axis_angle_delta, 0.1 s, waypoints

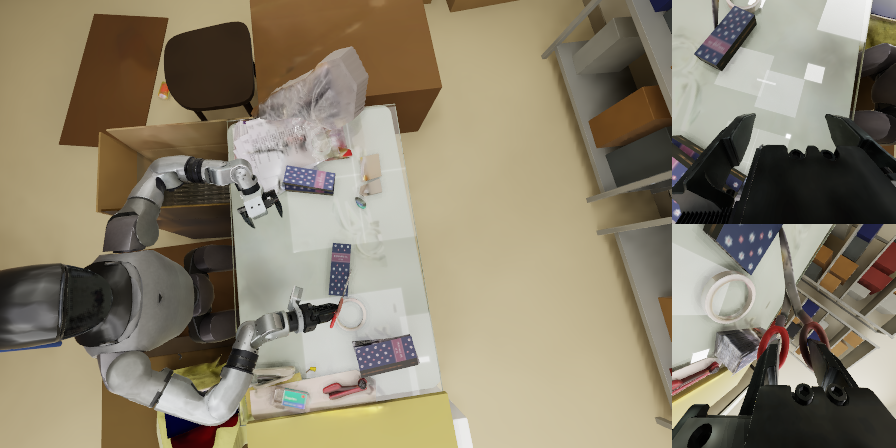R 411 -93 147, 89 5 -45, 35 55 76, 31. L 243 185 110, 15 -62 -77, -97 -26 2, 81. Camera 428 -10 933, 2 19 -98, 99 -12 0

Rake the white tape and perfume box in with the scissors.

right position: -1.0 0.0 -0.2; rotation: 0.31 0.60 0.74 1.1; gripper: 0.0
left position: -0.1 0.0 0.0; rotation: -0.19 0.11 0.98 0.4; gripper: 8.1
